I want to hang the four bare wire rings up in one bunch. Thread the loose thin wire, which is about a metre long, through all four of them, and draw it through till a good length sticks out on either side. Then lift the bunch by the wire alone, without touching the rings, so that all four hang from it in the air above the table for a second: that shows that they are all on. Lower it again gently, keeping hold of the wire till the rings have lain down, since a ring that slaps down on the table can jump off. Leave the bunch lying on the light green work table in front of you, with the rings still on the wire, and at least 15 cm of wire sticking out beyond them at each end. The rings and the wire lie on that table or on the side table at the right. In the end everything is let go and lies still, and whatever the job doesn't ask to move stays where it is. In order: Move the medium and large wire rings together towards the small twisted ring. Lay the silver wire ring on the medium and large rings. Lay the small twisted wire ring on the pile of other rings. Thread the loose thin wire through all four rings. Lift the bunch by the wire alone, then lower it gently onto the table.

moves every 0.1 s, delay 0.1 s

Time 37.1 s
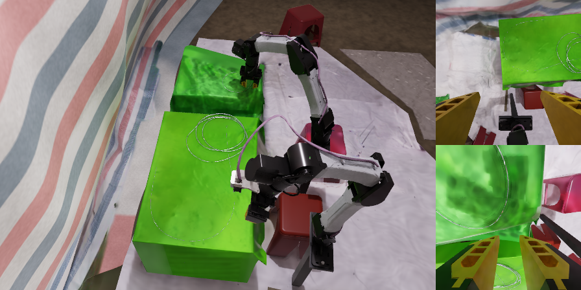C552 R538786560500600500597500476031 L521724371456589509515497599094

R510496522498505499500
R507496517498504499500
R505496517499504500500
R505497515499504500500
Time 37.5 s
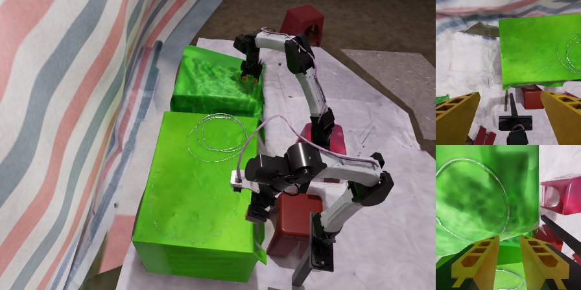C552 R539787567500600500596500471031 L521724371456589509515497599094

R507497514499503500500
R506496512499503500500
R505497511
R504497510499503500500
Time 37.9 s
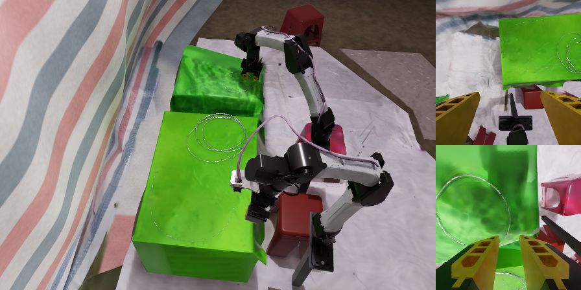C552 R540787570500600500595500469031 L521724371456589509515497599094

R504498510
R505497509
R505497507
R504496505
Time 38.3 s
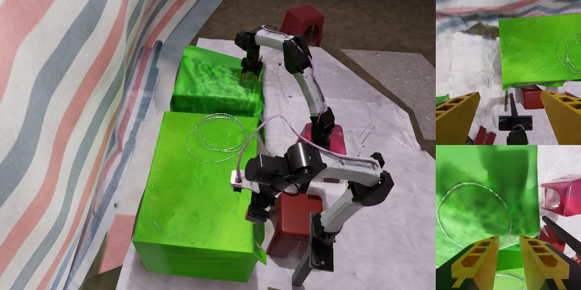C552 R541788572501600499595499468031 L521724371456589509515497599094

R503496504
R503496503
R503496503
R503496503
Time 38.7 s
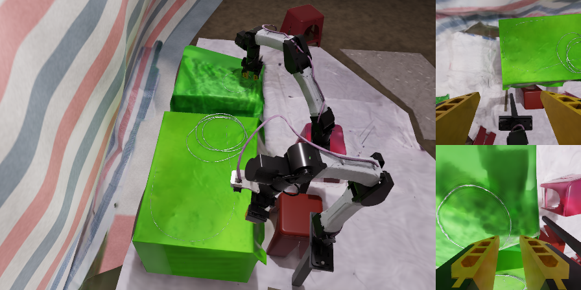C552 R541787573501600499595499468031 L521724371456589509515497599094

R503497502
R502498501
hold
hold
